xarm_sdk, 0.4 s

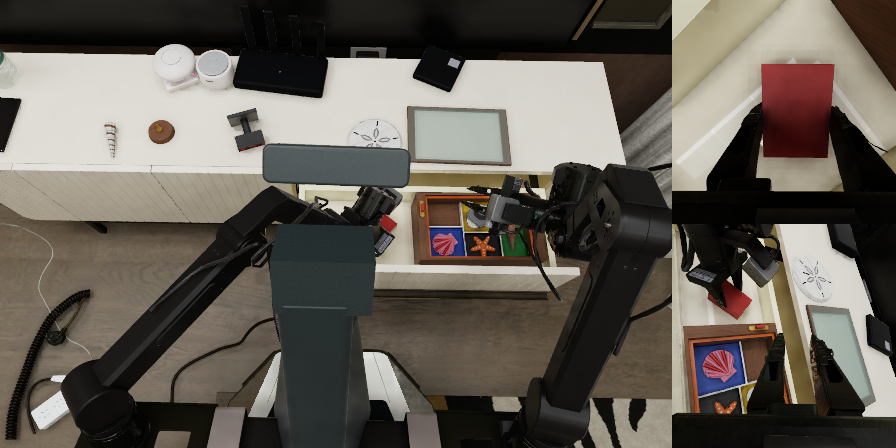R 368 -254 260, 46 78 -44, 84 -21 51, 24. L 369 -99 60, 38 -32 -87, -64 -77 0, 54. Camera -5 -12 1069, 36 0 -93, 3 -100 1
right.set_servo_cartesian([367.9, -254.4, 259.6, 130.7, -48.1, 116.9])
right.set_gripper_position(201)
left.set_servo_cartesian([368.6, -99.2, 60.0, 179.7, -29.7, -39.4])
left.set_gripper_position(458)

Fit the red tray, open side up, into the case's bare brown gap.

right.set_servo_cartesian([367.7, -254.3, 259.3, 130.8, -48.1, 116.8])
right.set_gripper_position(191)
left.set_servo_cartesian([364.1, -96.3, 108.5, 176.9, -28.4, -37.3])
left.set_gripper_position(420)
